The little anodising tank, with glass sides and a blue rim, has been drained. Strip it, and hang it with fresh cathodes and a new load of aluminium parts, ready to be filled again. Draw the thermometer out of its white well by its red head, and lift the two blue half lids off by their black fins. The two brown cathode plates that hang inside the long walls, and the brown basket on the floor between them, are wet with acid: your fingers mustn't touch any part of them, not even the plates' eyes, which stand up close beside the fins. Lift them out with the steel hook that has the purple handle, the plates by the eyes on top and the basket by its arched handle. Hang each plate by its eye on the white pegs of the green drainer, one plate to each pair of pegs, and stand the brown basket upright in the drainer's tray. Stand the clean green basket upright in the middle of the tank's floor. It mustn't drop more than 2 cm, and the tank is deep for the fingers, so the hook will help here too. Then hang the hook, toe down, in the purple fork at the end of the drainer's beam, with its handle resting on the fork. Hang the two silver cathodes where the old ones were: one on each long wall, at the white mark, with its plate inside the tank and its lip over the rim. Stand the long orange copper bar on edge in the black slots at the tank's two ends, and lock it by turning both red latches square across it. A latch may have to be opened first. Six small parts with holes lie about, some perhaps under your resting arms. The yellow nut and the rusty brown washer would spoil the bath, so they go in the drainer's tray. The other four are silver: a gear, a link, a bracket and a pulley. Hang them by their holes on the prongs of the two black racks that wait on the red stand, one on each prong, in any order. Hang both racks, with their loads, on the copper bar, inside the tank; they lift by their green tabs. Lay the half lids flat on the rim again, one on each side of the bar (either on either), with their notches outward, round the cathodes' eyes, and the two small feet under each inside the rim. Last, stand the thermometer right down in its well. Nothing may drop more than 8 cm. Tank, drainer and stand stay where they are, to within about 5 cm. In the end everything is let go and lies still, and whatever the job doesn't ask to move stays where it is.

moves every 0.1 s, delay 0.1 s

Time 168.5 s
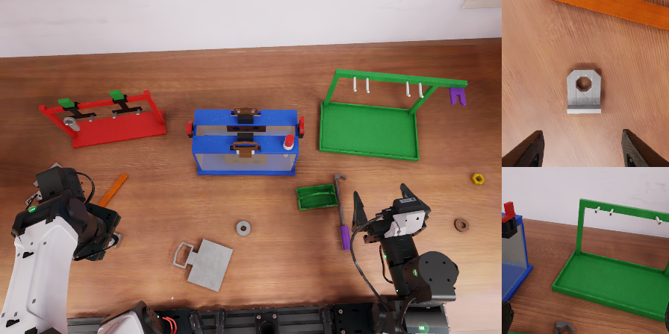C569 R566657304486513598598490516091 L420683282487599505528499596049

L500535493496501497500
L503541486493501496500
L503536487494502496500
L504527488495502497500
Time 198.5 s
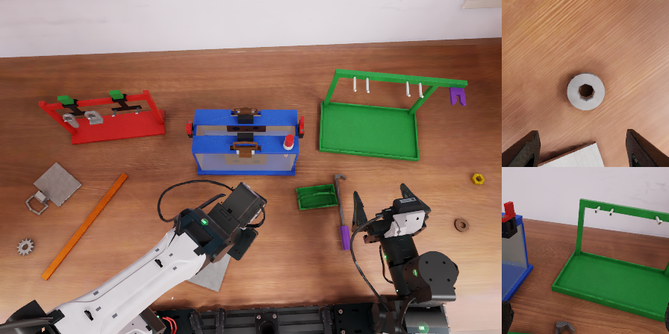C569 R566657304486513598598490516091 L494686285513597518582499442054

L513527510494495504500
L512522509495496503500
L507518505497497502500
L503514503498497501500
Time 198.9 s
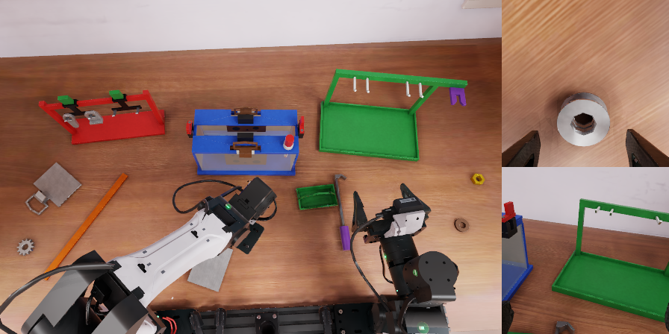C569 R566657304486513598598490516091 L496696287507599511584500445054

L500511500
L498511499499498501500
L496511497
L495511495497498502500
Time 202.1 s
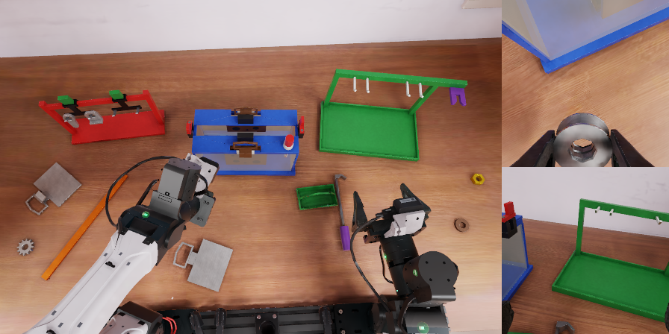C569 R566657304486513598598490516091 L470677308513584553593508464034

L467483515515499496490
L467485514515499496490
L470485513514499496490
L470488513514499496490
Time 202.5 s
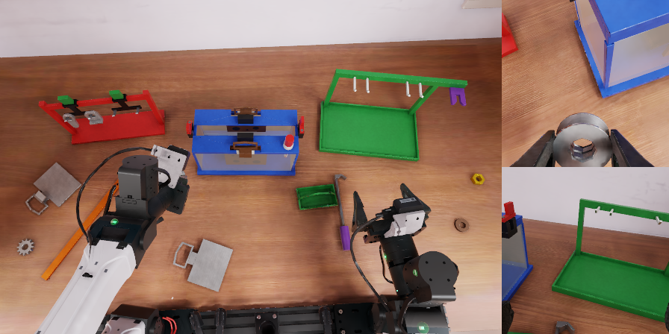C569 R566657304486513598598490516091 L457672316513572568595510472034

L470490514514499495490
L472494512512499495490
L477499509509500495490
L481501507508500494490
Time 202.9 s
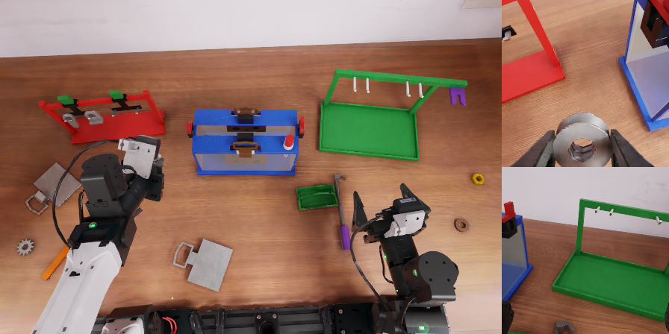C569 R566657304486513598598490516091 L445667324511559580597511479034

L482500507509500494490
L482500508509499493490
L477504510510498493490
L473507512511497492490
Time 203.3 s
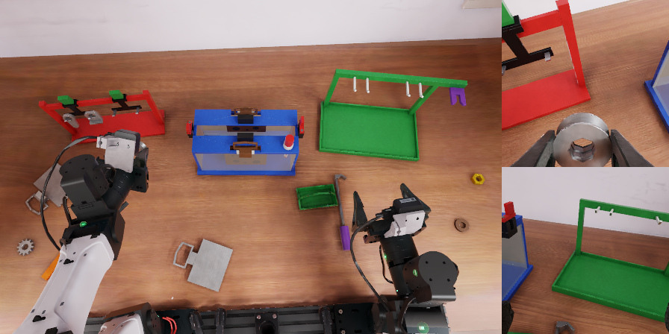C569 R566657304486513598598490516091 L436664330509545589598510484034

L474510510510497491490
L476510512509498491490
L476508516510499492490
L476506519511499492490
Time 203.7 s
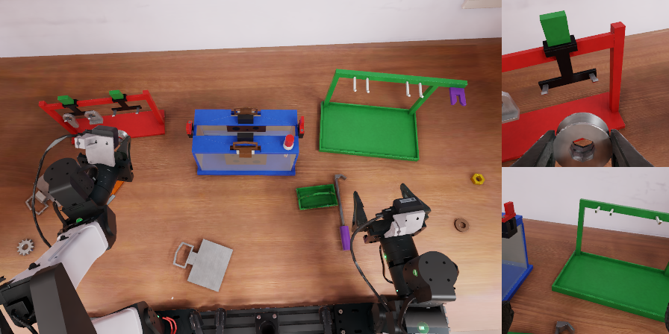C569 R566657304486513598598490516091 L425666337506530595599507491033

L483501515508499494490
L489498518506500495490
L493496520505500497490
L493498521504499498490
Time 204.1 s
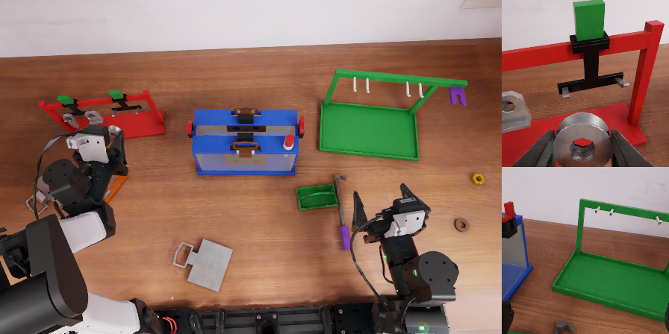C569 R566657304486513598598490516091 L420669342506523597600504493033

L495499517503499498490
L496495512503499499490
L496494511
L497494511
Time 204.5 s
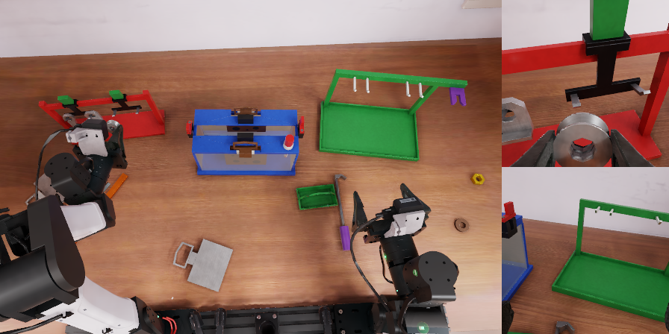C569 R566657304486513598598490516091 L419671346506523597600502493033

L497495512
L498495512
L499493506
L500492500
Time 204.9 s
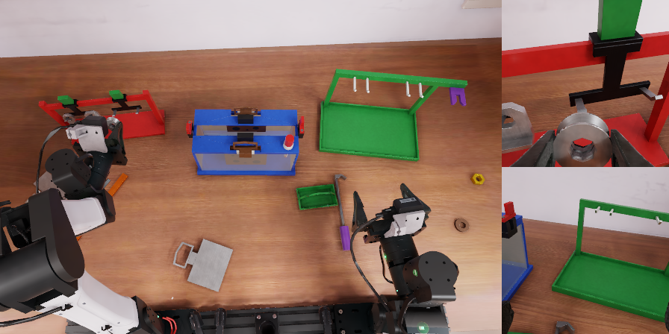C569 R566657304486513598598490516091 L418673348506523597600502493033

L500492499
L500493499
L500493498
L500493498
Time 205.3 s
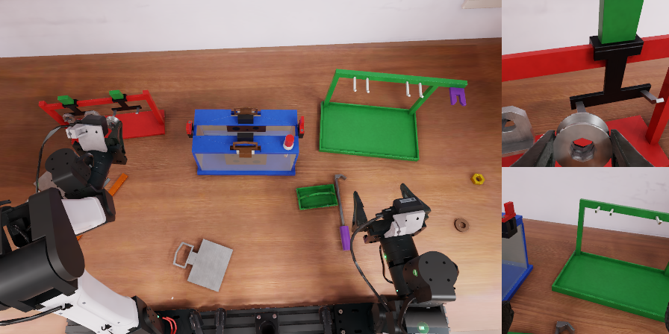C569 R566657304486513598598490516091 L418672349506522597600502494033

L500493498
L500494498
L500493498
L500494498
L500494498
L500494498
L500494499
L500494498
L500494498
L500494498
L503490501
L505487503502497499490
L504489503502498499490
L501493502
L498494501
L499495501
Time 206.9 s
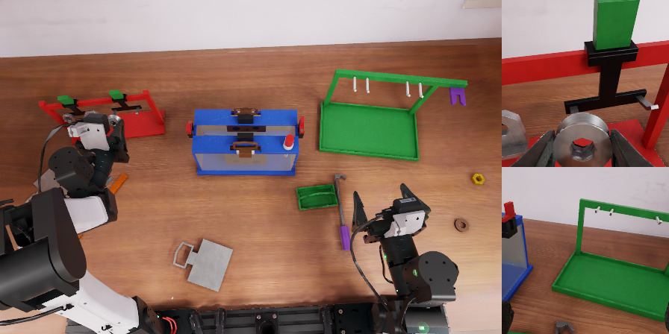C569 R566657304486513598598490516091 L419671349505521598600501495033

L499496500
L499496500
L499496500
L499497500
L499496500
L499496500
L499496500
L499497500
L499497500
L499497500
L499497500
L499497500
L502500498499498500490
L504503496499497499490
L504503496499497499490
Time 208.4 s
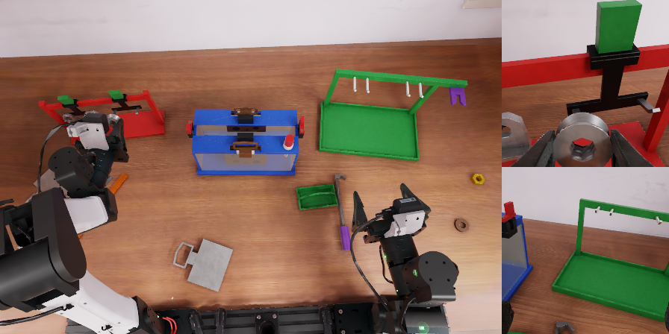C569 R566657304486513598598490516091 L419671349503521598600501497033

L504501497499497499490
L502500498500496499490
L502498499501496500490
L502498499500496500490
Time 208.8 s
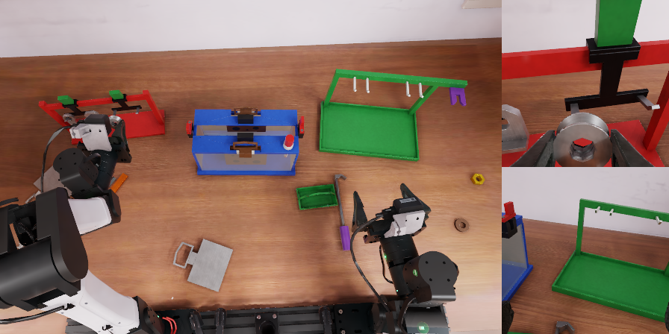C569 R566657304486513598598490516091 L419671349500521598600500500033

L502500498500496499490
L502500498500496499490
L502500498500496499490
L502500498500496500490
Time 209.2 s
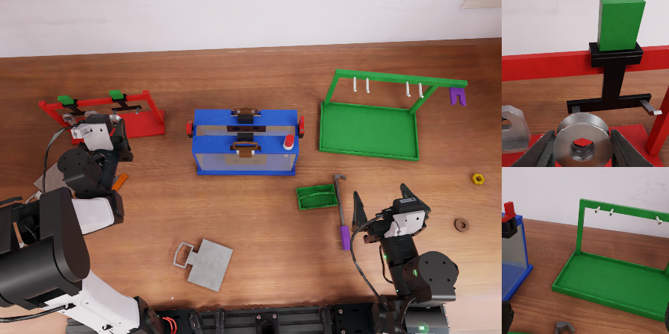C569 R566657304486513598598490516091 L419671349496520598600500504033

L501500498500496500490
L501500498500496500490
L501500498500496499490
L502500498500496499490
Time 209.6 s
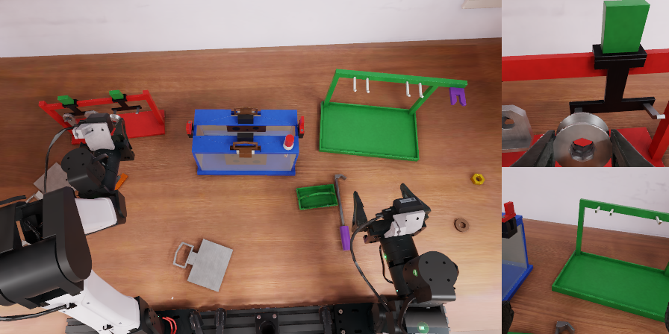C569 R566657304486513598598490516091 L419671350492520598600500508033

L502500498500496499490
L502500498500496500490
L502500498500496500490
L501500498499496500490
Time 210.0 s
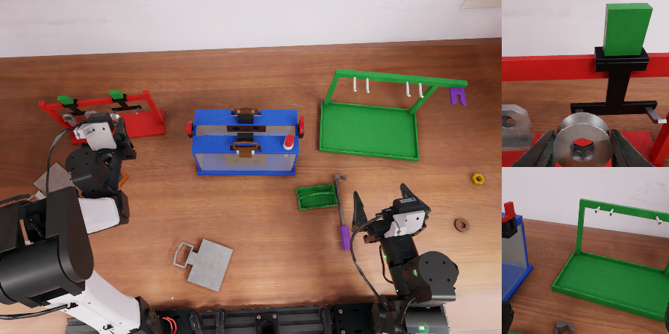C569 R566657304486513598598490516091 L419671350489519598599500512033

L501501498499495500490
L500496504500496500490
L499492510500497500490
L498492512499498500490
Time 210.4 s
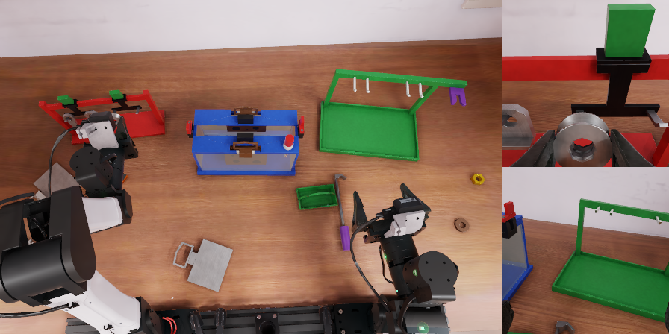C569 R566657304486513598598490516091 L419672350485521597599499515033

L498489515500499500490
L498491510
L498494506
L499498502500500500490
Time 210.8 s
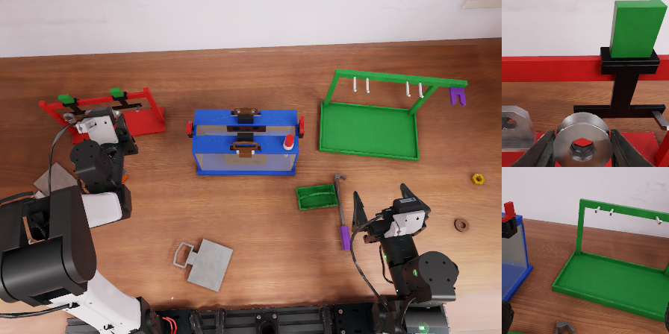C569 R566657304486513598598490516091 L419671352484522596599499516033

L499498502
L499498503
L500498503
L500498503
L499498502
L499498503
L500498502
L500498503
L499498502
L499498502
L500498503
L500498503
L499498502
L500498505
L500498507499498499490
L500497509
L500496510499497500490
L500496506
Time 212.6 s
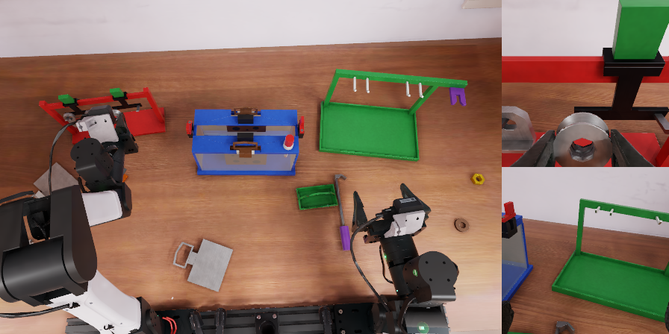C569 R566657304486513598598490516091 L418672353483524596598499518033

L500497503
L499496502
L500497502
L500496502
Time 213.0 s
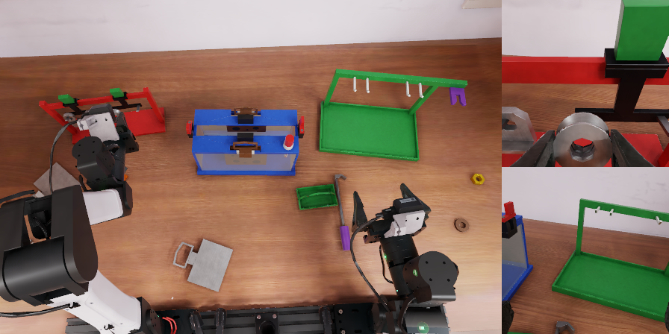C569 R566657304486513598598490516091 L418672353481524595598499519033

L500497502
L501497503
L501497503
L500497502
L501497503
L501497503
L501497503
L501497503
L501497503
L501497503
L502497506500501501490
L502498508498502501490
L502499509497502501490
L501499508497502501490
L501497508
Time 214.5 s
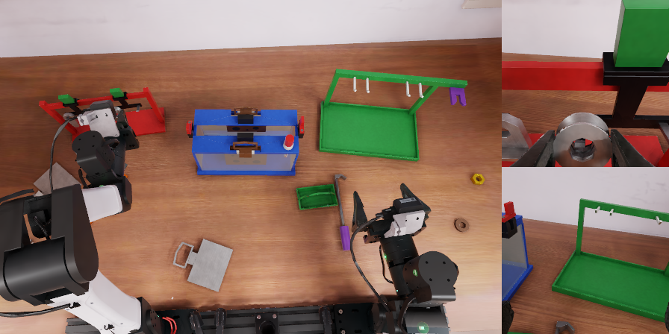C569 R566657304486513598598490516091 L418672356482528594598499519033

L501497508498501501490
L499500504
L498501499499500500490
L498501498
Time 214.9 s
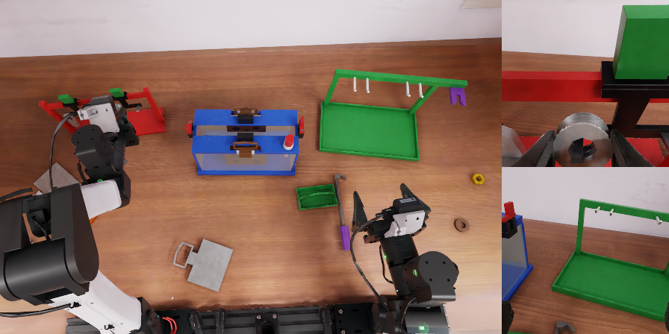C569 R566657304486513598598490516091 L419672357483530594598499518033

L498501498
L498501498
L498501498
L498501498
L498501498
L499501498
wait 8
L500501499500500501514
L500501499500500500512
L500501499500500500510
hold
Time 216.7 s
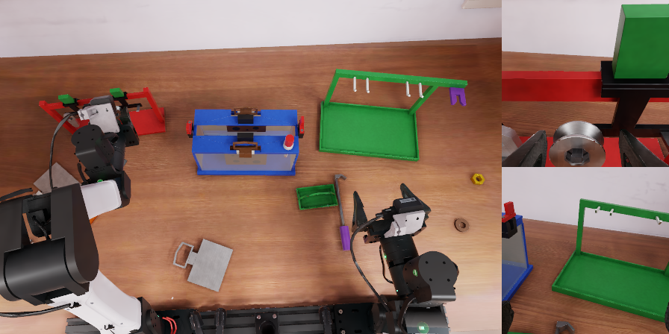C569 R566657304486513598598490516091 L419672357483530594598499518045

hold
hold
L502496488
L505491476500501500500
L502489466499500499500
